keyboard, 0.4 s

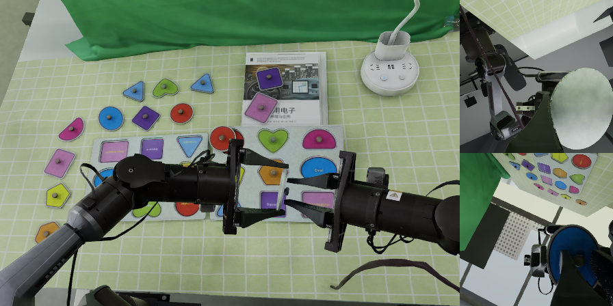R 34 566 186, -87 34 36, -20 42 -89, 27. L 5 566 193, 95 30 1, 13 -41 90, 66. Camera 837, -11 90 41, 99 12 0

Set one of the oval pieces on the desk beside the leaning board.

R> a4 f1 w1 L> x4
